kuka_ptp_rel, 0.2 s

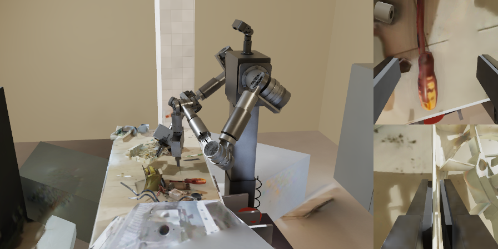R joints 146 -103 -145 -69 22 78 3, 497 100 88, 52 32 -79, 76 -59 27, 4. L joints -127 -65 151 -119 -52 103 -62, 393 264 127, -5 -13 -99, -20 -97 14, 52. Camera 515 1837 896, -10 -93 -34, -99 10 0

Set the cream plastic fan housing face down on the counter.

R: PTP_REL {A1 -1.10, A2 -0.28, A3 -1.60, A4 2.14, A5 -0.89, A6 -2.74, A7 0.04}
R: GRIP(0.0)
L: PTP_REL {A1 0.54, A2 -1.50, A3 4.10, A4 0.35, A5 1.40, A6 4.58, A7 -2.59}
L: GRIP(53.1)
